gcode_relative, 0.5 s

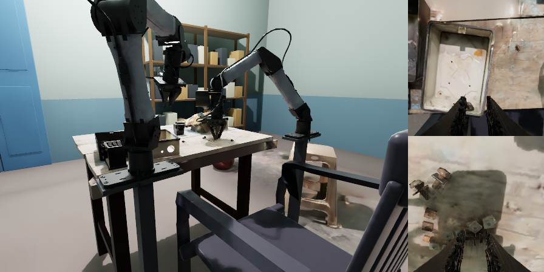R 232 -54 16, -1 -1 -100, 18 -98 0, 24. L 203 215 185, 36 -1 -93, -6 -100 -1, 22. Camera -519 575 245, 78 -58 -23, -59 -81 0

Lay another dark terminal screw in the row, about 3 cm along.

T1 G91 G1 X0.4 Y-0.1 Z3.4 A0.2 B-0.2 C0.0 S0.0
T2 G91 G1 X0.0 Y0.0 Z0.0 A0.0 B0.0 C0.0 S20.9
